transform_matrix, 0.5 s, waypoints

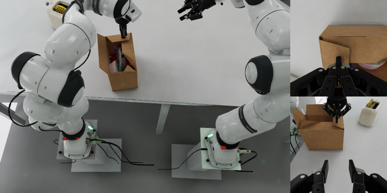R 498 -116 317, -17 80 -58, 98 20 0, 42. L 429 168 218, -4 5 -100, -98 -20 3, 0. Camera -313 19 1129, 41 2 -91, 6 -100 1
right matrix: -0.116 0.979 -0.167 0.498 0.563 0.203 0.801 -0.116 0.818 -0.001 -0.575 0.317; gripper: 0.042
left matrix: 0.195 -0.980 -0.040 0.429 -0.979 -0.197 0.053 0.168 -0.059 0.029 -0.998 0.218; gripper: 0.000

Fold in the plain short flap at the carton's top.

right matrix: -0.117 0.979 -0.167 0.498 0.564 0.204 0.800 -0.116 0.818 -0.001 -0.576 0.317
left matrix: 0.188 -0.982 -0.013 0.421 -0.982 -0.188 0.023 0.170 -0.025 0.009 -1.000 0.197
